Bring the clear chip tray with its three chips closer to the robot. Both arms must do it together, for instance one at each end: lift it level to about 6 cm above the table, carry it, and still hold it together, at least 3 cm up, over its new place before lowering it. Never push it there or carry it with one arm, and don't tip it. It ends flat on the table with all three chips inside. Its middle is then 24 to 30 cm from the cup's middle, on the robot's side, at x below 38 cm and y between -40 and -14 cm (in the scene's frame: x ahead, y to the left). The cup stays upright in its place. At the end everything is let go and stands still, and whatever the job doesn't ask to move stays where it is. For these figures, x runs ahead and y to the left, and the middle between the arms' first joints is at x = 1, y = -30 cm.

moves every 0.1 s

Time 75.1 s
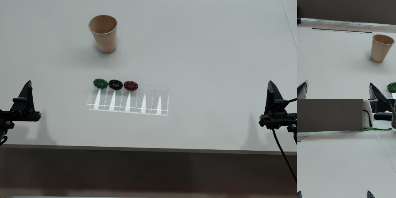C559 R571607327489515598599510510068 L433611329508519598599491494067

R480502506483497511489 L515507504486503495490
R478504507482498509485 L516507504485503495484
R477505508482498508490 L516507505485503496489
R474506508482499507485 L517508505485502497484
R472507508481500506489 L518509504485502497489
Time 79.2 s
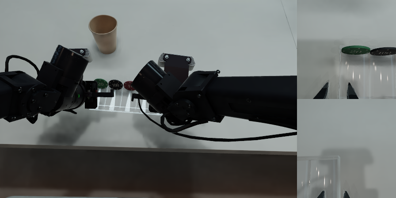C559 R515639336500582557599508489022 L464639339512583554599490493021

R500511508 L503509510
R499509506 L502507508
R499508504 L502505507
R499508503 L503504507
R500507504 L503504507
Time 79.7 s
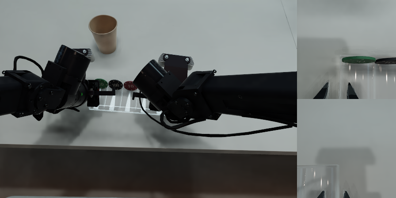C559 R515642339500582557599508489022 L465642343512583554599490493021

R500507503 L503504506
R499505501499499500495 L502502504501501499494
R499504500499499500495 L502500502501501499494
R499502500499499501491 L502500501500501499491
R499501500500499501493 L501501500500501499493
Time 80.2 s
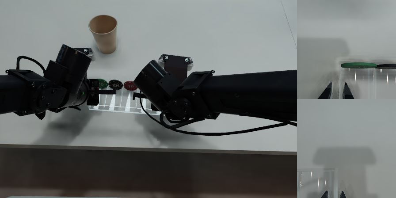C559 R516643339500582557599507489013 L465643344512583554599490493012

R499501500500499501493 L501501500500501499493
R499502499
R500502499499500501493 L501502500500501500492
R500502499499500500496 L500502499500501500495
L501502499
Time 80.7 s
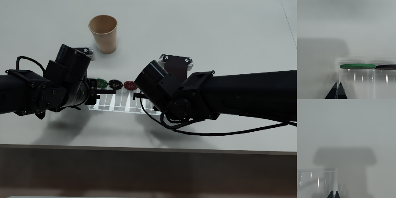C559 R516644339500582557599508490003 L465643344513583555599490492002

L501502499
hold
hold
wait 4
R499493500 L500493500
R500484500500500499498 L500484500
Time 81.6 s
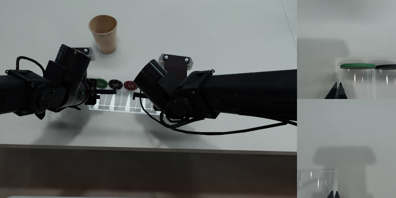C559 R515643339500583556599507490003 L465643344513583554599490492002

R500472500 L500472500
R501462502 L501461502
R501463502 L501462503
R501467501 L501466502
R501479501 L501478501
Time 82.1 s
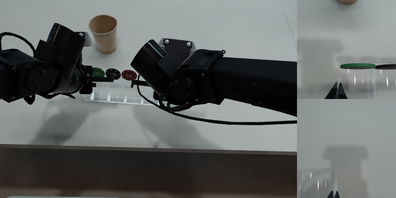C559 R515630339500583555599507489003 L465630344512584553599490492002

R501488501 L501487501
R500494501 L501493501
R500494502 L501493502
R500494502 L501492502
R501494503 L501493503
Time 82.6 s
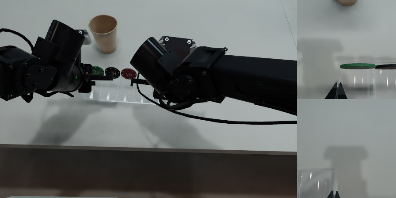C559 R515629339500583555599507490003 L465629344512584553599491492002

R501495503 L501495503
R501497502 L501497502
R501498502 L501498502
L501498501
hold
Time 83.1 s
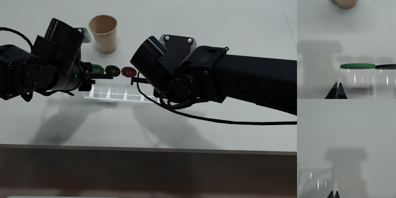C559 R515628340500582557599507490003 L465628344512583554599491492002

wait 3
R504500491500499500498 L505500489
R508501482500498500498 L509500479500498499498
R512502473499497500498 L512502468499497499498
R513504470498496500498 L513504463499496500498
R511504474498497500498 L511503469499496500498
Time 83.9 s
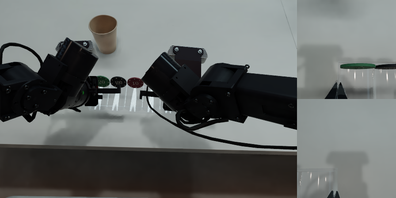C559 R520627331499581558600506493003 L470627333511582556599490495002

R508512478498497500498 L508511474499497500498
R507520479498497501498 L507519476
R504516486 L505515485
R501517494 L502516494
R499520499 L500520499
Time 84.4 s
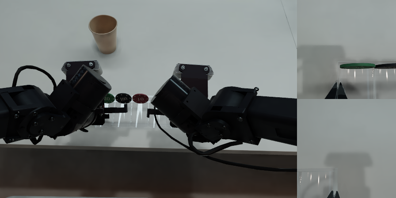C559 R523633325497582558600507496003 L472633326510582556599490497002

R499519499 L500519500
R499516499 L500515500
R498515499 L499514500
R498516498 L499515500
R499513498 L499511500
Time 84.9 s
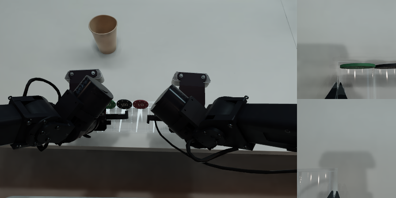C559 R523640325497582558600507496003 L472639326510582556599490497002

R499511498 L500510500
R499511498 L500510500
R499511498 L499510500
R499510498 L499509499
R499510498 L499509499
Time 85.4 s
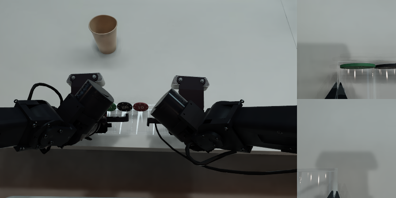C559 R523643325497582558600507496003 L472643326510582556599489497002

R499508498 L499507500
R499506498 L499504500
R499505498 L499504499
R499505498 L499504499
R500505497 L499504499
R500504497 L499504499
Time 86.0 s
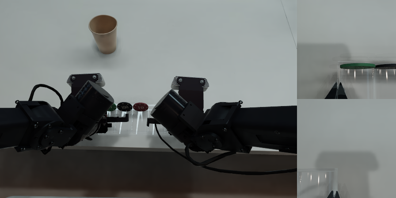C559 R523643325497581558600507496003 L472643327510582556599490498002

R499504497 L499504498
R499504497 L499503498
R499503497 L499503498
R500502498 L499503498
R500502498 L499503498
R499502498 L499503498
R499502498 L499503498
R500502498 L499503498
R500502498 L499503498
R499502498 L499503497
R500502498 L499503497
R500502498 L499503498
R499502498499500500514 L499502498498500501514
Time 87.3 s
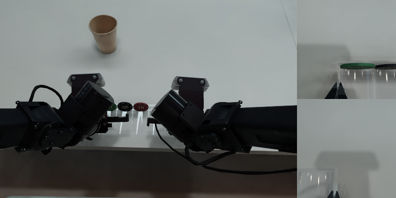C559 R523644325497582558600507496004 L472643327510582557599489497003

R499501498499500500506 L499502497498500501506
R500500499500500500505 L498501498499499501505
R503493505504502499500 L496498500
R503493505504501499511 L497498501501499502512
R503494505503501499511 L496497502501499502511
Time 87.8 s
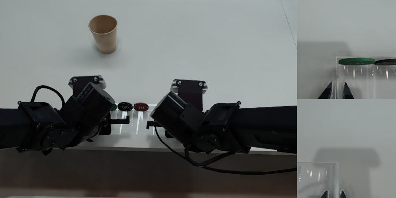C559 R523645324496583555600507497015 L473644325511583555599489497014

R501488502502501499506 L498490501501499501507
R501482500 L498483499
R502470493501500500540 L497472492500500500540
R505464486501500500540 L493466485500500501540
R511465476500501500540 L487467475500500501540
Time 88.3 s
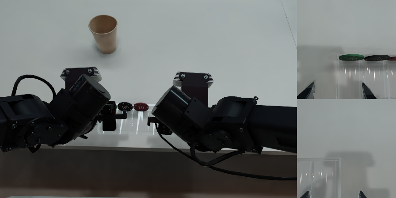C559 R523633320495582557600508497060 L472632322511582557599488497059

R516471469500501499534 L481473468499499502535
R513484479499501498522 L485487478498499502523
R507495493500501499509 L492496491499499502509
R503499500 L498501499
hold
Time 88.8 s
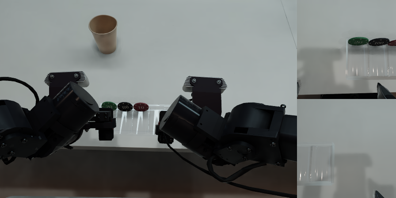C559 R527627314496582556600507497088 L468627316510582556599490497087

hold
hold
hold
hold
hold
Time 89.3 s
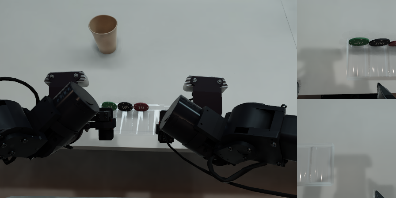C559 R527627314496582557600507497088 L468627316510582556599490497087

hold
hold
hold
hold
hold
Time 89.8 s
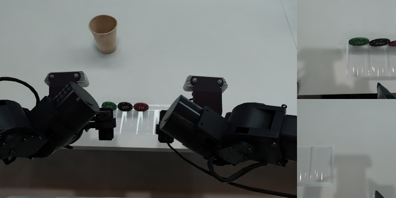C559 R527627314496582557600507497088 L468627316510582556599490497087

hold
hold
hold
hold
hold
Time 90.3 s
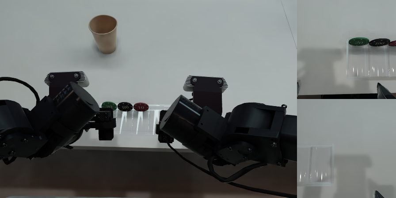C559 R527627314496582557600507497088 L468627316510582556599490497087

done
